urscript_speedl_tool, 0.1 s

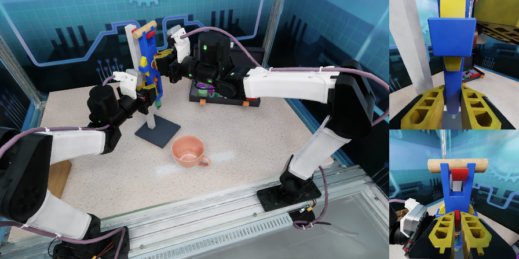R -104 339 572, -86 3 51, 51 -3 86, 7. L -141 435 570, 51 -1 86, 86 0 -51, 22. Camera 694, 0 75 66, 100 0 0

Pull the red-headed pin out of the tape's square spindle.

speedl(in_tool([0.029, -0.001, 0.000, 0.00, 0.00, 0.00]), a=5) # right
rq_move(255) # right
speedl(in_tool([0.000, 0.000, 0.000, 0.00, 0.00, 0.00]), a=5) # left
rq_move(255) # left
